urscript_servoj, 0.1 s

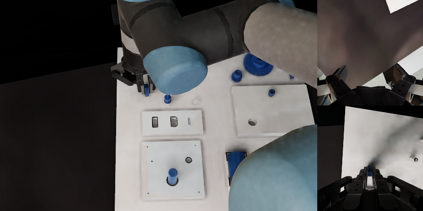R joints -177 -59 97 -128 -90 11, 618 -84 37, 0 0 -100, -14 -99 0, 9. L joints -205 -117 115 -88 -91 17, 323 246 308, -1 -2 -100, -66 -75 2, 85. Camera 186 35 789, 45 -15 -88, -32 -95 0
servoj([-3.0914, -1.0290, 1.6981, -2.2348, -1.5680, 0.1930]) # right
rq_move(229) # right
servoj([-3.5700, -2.0468, 2.0132, -1.5357, -1.5887, 0.2950]) # left
rq_move(0) # left

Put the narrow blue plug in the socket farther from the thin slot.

servoj([-3.0900, -1.0706, 1.6960, -2.1922, -1.5680, 0.2027]) # right
rq_move(255) # right
